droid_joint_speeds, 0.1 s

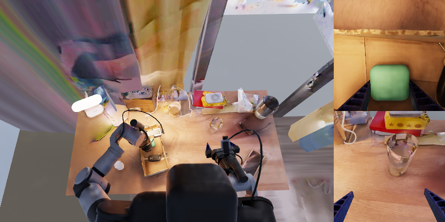R joints 23 -11 7 -135 -12 49 -93, 346 -217 125, 81 12 -57, 14 -99 -1, 103. L joints -34 38 -34 -88 53 74 127, 378 149 19, 9 -29 -95, -95 -30 0, 53. Camera 67 40 1239, 39 1 -92, -2 -100 -2

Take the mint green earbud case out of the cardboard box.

[0.00, 0.00, 0.00, 0.00, 0.00, 0.00, 0.00, 0.00, -0.04, 0.14, 0.11, -0.34, 0.09, 0.27, -0.17, 0.88]
